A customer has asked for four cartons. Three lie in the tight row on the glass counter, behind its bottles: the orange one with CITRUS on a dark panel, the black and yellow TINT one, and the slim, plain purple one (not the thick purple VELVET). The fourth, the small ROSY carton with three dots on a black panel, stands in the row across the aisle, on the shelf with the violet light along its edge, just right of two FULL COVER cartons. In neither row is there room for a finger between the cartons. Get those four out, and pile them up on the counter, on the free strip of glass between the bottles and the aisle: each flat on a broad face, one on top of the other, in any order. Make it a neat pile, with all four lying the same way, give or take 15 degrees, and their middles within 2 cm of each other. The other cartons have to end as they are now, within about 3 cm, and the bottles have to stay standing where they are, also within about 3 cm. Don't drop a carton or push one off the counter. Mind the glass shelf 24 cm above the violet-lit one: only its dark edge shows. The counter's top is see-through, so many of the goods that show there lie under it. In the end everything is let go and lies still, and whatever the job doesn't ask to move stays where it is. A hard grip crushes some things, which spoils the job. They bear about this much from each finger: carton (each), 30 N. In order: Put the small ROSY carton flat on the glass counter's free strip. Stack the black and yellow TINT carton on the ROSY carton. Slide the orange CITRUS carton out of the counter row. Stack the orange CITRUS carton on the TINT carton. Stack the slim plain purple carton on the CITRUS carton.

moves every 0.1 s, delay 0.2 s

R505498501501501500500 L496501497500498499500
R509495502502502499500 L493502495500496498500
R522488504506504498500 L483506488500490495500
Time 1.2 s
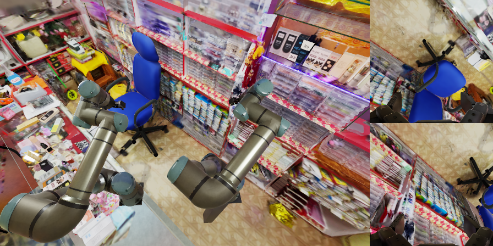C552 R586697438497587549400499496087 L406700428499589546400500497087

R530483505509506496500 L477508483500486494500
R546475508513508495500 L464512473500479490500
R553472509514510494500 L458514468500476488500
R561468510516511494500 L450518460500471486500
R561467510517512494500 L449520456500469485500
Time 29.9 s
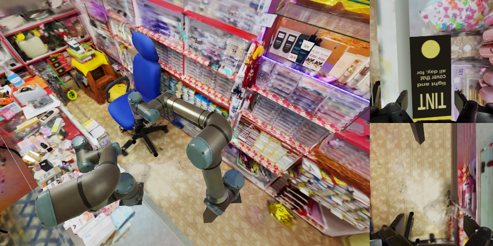C552 R442753422503600497431500427087 L366791377500600500432500427072

L499452500
L498446499500499500500
L491449497500494500500
L485457495500490500500
L472475491500482500460
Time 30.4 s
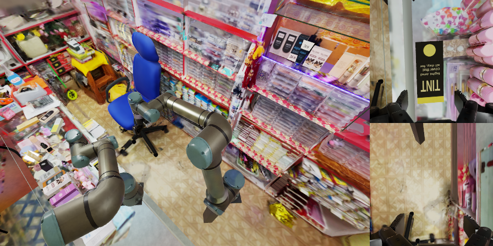C552 R442753422503600497431500427087 L365773377500600500433500426072

L464485489500476500460
L453496485499468499460
L447497485500465500460
L442500484500463500462
L442500484500462500469
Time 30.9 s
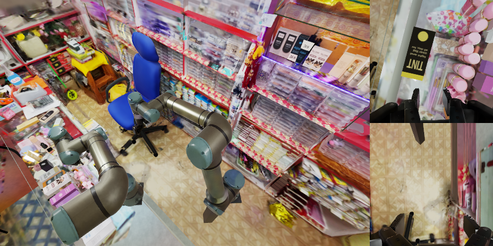C552 R442753422503600497431500427087 L350764373500600500462500408034

L441502483500462500483
L441504482500462500500
L442510482500463500500
L442514482500463500500
L447519483500467500500
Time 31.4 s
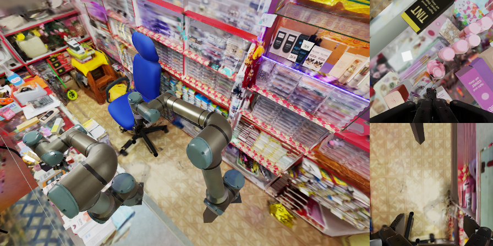C552 R442753422503600497431500427087 L325765365500600500520500402000

L451520484500470500500
L461517487500476500500
L467514489500480500500
L478509493500487500500
L485506495499491500500
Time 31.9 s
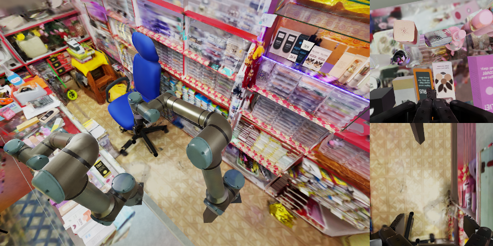C552 R442753422503600497431500427087 L303772358500600501562500422000

L493502498499496500500
L496501498
hold
hold
hold
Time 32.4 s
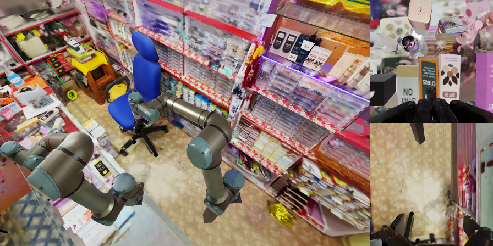C552 R442753422503600497431500427087 L298774357500600500570500429000

hold
L502502501501501499500
L504504504502501498500
L510510510505504495500
L515516513506505492500
L521523518509508489500
L525526521510508487500
L525527521511509487500
